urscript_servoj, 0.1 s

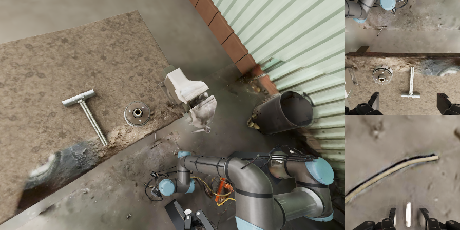R joints 146 -13 85 -161 -90 125, 248 292 16, 0 0 -100, 93 36 0, 40. L joints 71 -126 112 -102 -81 -16, 377 369 807, 46 1 -89, 0 100 1, 88. Camera 525 341 1128, 4 -32 -95, -51 -82 26
servoj([2.5412, -0.2252, 1.4762, -2.8150, -1.5699, 2.1783]) # right
rq_move(139) # right
servoj([1.2448, -2.1924, 1.9486, -1.7816, -1.4088, -0.2837]) # left
rq_move(0) # left

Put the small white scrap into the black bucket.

servoj([2.5398, -0.2249, 1.4750, -2.8144, -1.5699, 2.1769]) # right
rq_move(254) # right
